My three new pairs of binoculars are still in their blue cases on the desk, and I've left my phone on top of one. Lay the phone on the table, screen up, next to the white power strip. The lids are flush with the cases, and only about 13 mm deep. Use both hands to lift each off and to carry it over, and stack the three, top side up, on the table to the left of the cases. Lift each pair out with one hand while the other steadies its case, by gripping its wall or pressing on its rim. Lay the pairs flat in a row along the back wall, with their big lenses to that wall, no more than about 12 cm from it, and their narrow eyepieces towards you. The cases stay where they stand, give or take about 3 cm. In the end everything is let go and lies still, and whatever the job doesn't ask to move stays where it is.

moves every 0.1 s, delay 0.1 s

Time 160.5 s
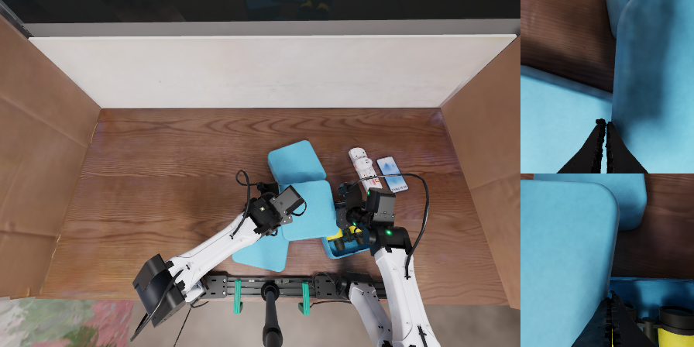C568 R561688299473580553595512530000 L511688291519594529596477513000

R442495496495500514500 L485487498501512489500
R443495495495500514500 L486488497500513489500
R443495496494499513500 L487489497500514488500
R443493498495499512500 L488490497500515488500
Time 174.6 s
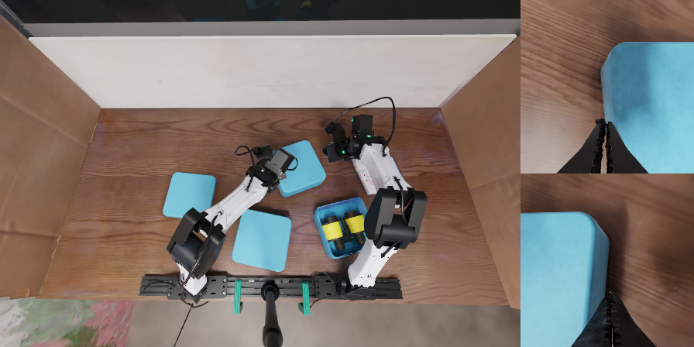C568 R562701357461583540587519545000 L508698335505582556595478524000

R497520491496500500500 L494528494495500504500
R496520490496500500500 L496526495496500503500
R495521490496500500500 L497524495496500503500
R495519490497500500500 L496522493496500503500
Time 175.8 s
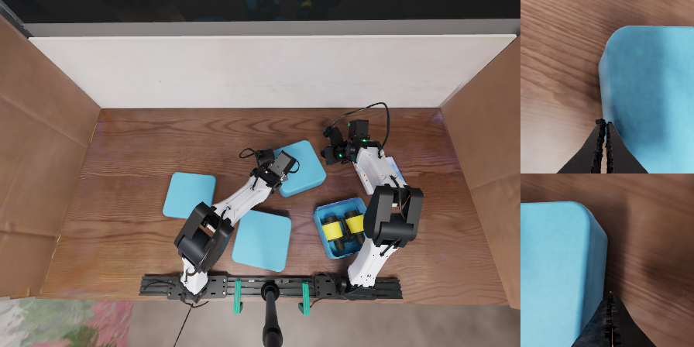C568 R562706357461583540587519545000 L510705335504584555595479524000

R495509491497501500500 L497508497
R495506493 L497508498
R497502496 L498506498
R499498499 L498504498
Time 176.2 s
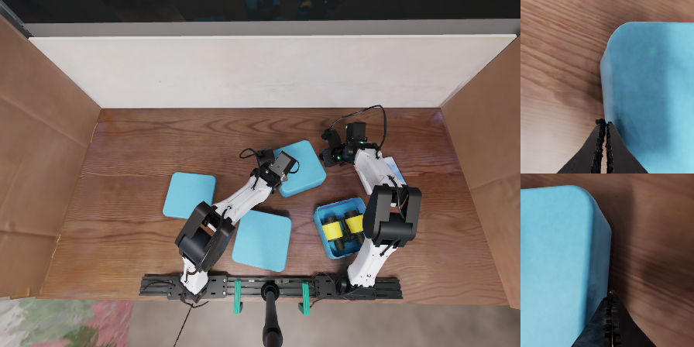C568 R560709355462584538588520544000 L510707335503584554595480524000

R500497500 L499502499
R500497501
R500497500
R500497500
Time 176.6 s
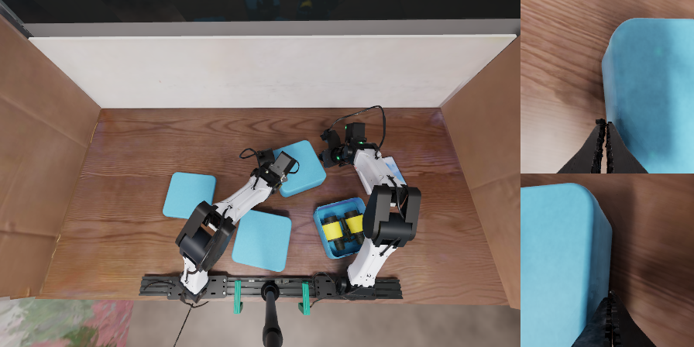C568 R560709355462584538588521543000 L510707335503584554595481524000

R500497500
R500496501
R500496501
R500496501
R500496501
R500496501
R500496501
R500498501
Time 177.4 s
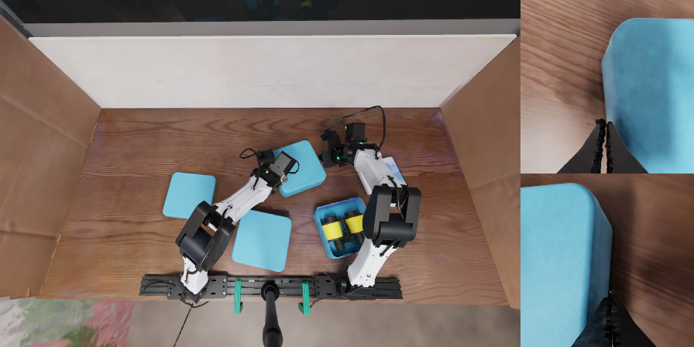C568 R560709355462584538588520543000 L510707335503584554595481524000

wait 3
R496498499 L503501500
R491496498500499500500 L506500500
R486496496500498501500 L511498501501502499500
R484498495499497502500 L516492503502503496500
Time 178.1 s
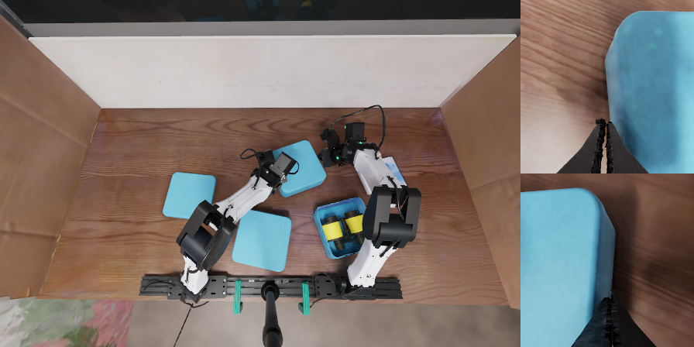C568 R559708355461584538587520544000 L509709334502585552595483525000

R482501492498496504500 L521487504503504494500
R478503491497495506500 L525485505503504493500
R475498490498494507500 L527480506504504492500
R473494489499494508500 L527475507505504491500
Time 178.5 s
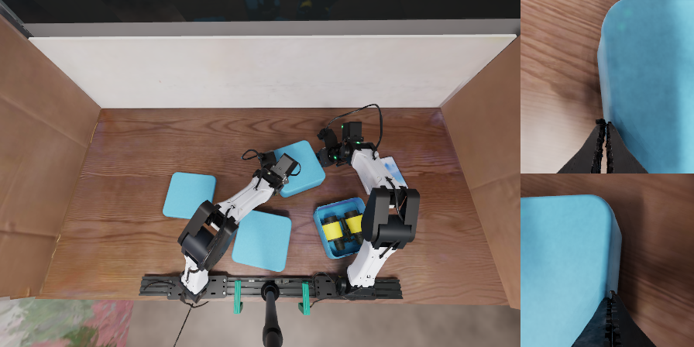C568 R557707355461584538587520545000 L511709333503586551595482524000

R472484489501494508500 L528465507507505489500
R471474489503493508500 L529455507508505488500
R471465491503493509500 L529444507509505487500
R472462492503493509500 L529434507509505487500
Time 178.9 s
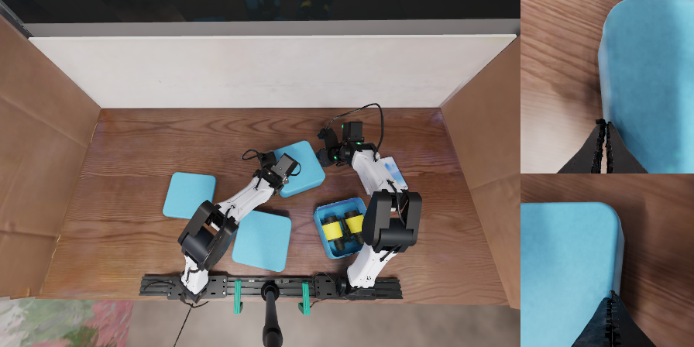C568 R554702353459582540586519547000 L512709333504586552595482524000

R487464497502497506500 L524428506509504488500
R496463503502499503500 L520427507509503489500
R497459507503499502500 L516432506508503490500
R498457508505499502500 L513437505507502492500
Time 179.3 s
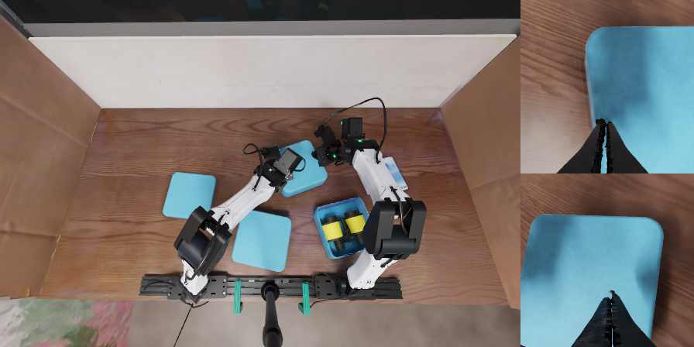C568 R549693350454581537583524550000 L515697334509584553595477521000

R498469507504499502500 L511449504506502493500
R498481506503499502500 L511457505507502493500
R498490505 L510464504506502493500
R499494504 L509466503506502493500
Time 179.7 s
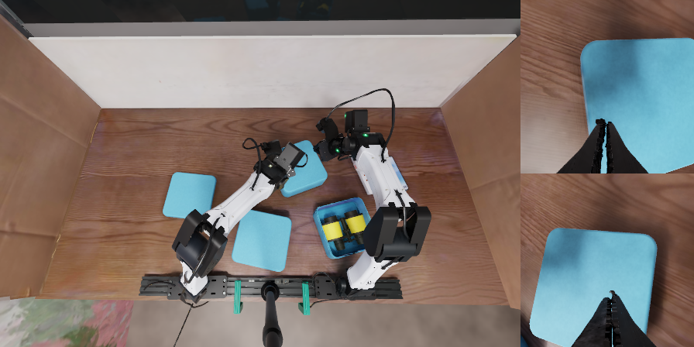C568 R549685351454580539583523551000 L516691334510584554595476521000

R499494504 L510466503506502493500
R499494504 L510466503506502493500
R499496503 L508470503506502494500
R500499502 L505481501504501496500
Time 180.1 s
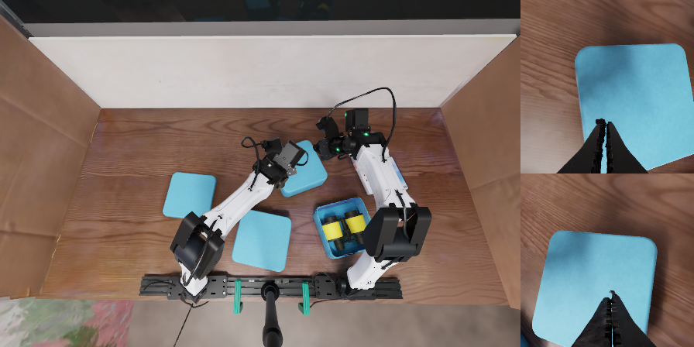C568 R549683352453579540582523552000 L517686335513582556594471519000

L503494500
R500502501 L502502501
R500503501 L502503501
R500503500 L501503501
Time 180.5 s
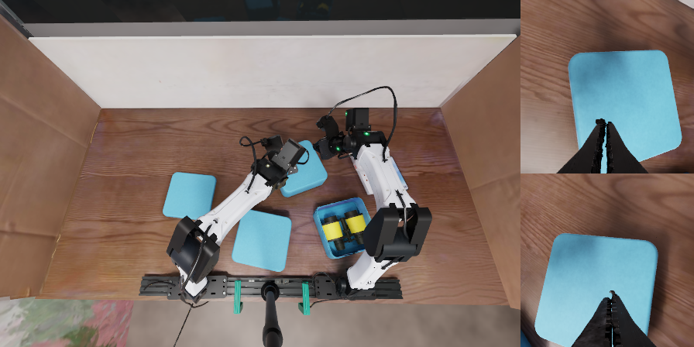C568 R548682352452578540582523552000 L518682335516580558593468518000

R500504500 L500503500
R500504500 L500503500
R501504500 L500503501
R501504500 L500503500
R500504500 L500503500
R500504500 L500503500
R500503500 L500503500
L500503501
